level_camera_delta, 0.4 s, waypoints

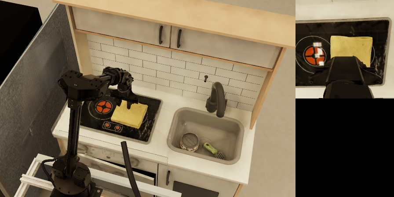R -77 1013 738, 1 100 7, 95 1 -31, 30. Camera 1066, 0 80 60, 100 0 0

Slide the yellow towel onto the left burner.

R499527498499500500501
